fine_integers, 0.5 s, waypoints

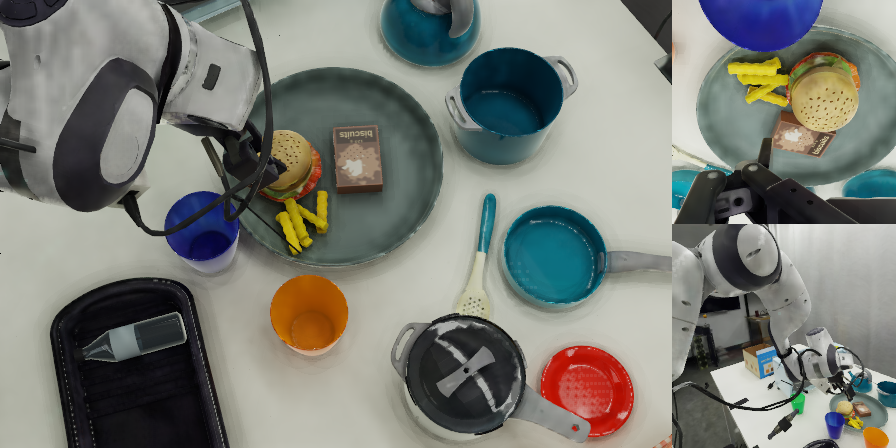R 645 111 128, 40 -7 -92, 17 99 0, 88. Camera 485 -282 918, 20 32 -93, 85 -53 0
64496,11065,12767,2335,27197,-511,8779

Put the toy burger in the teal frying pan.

65848,11088,4996,2278,27189,-500,8800
